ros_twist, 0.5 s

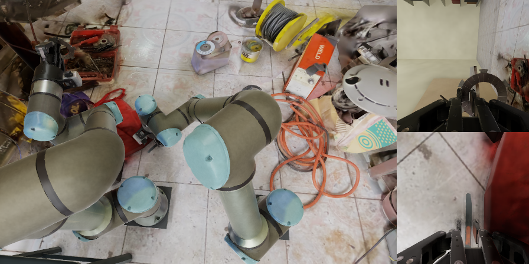R 288 244 25, 0 0 -100, 63 77 0, 23. L 395 530 474, 98 22 0, 0 0 -100, 17. Camera -162 43 1042, 45 2 -89, 8 -100 2

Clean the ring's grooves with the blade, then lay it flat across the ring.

right_twist: {linear: {x: 0.000, y: 0.000, z: -0.015}, angular: {x: 0.00, y: 0.00, z: 0.00}}
right_gripper: {position: 0.023}
left_twist: {linear: {x: 0.000, y: 0.000, z: 0.000}, angular: {x: 0.00, y: 0.00, z: 0.00}}
left_gripper: {position: 0.000}
